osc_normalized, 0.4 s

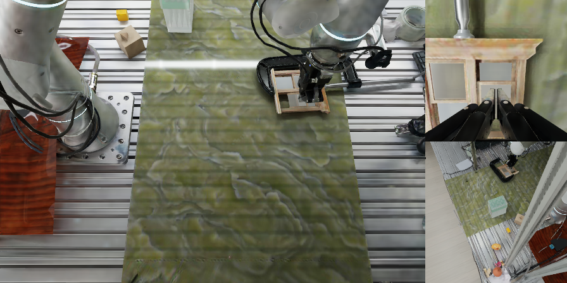R 600 84 26, 1 0 -100, 10 -100 0, 0. Camera 348 -346 818, 0 35 -94, 100 1 0

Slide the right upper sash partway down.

[0.009, 0.001, 0.063, 0.000, 0.001, 0.000, 1.00]
